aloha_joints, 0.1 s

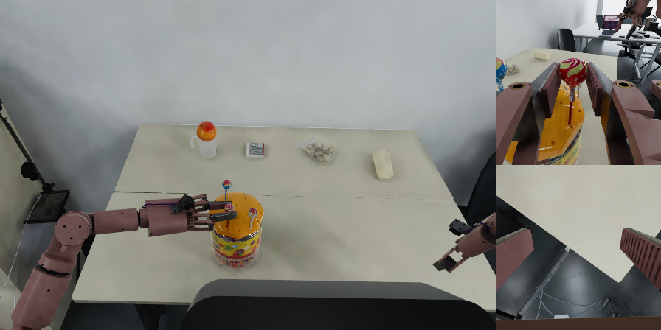R joints -73 54 122 -128 56 136 -15, 386 -444 215, 28 1 -96, 61 -78 17, 81. L joints -99 -98 97 -116 -56 64 44, 455 85 284, 32 -92 -21, -95 -32 0, 26. Camera -80 49 935, 73 -1 -68, 1 -100 2
[-1.731, -1.705, 1.694, -2.031, -0.983, 1.124, 0.765, 0.32, -1.275, 0.937, 2.121, -2.229, 0.974, 2.379, -0.267, 1.00]

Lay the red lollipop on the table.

[-1.778, -1.690, 1.724, -2.083, -0.898, 1.193, 0.638, 0.14, -1.275, 0.937, 2.121, -2.229, 0.974, 2.379, -0.267, 1.00]
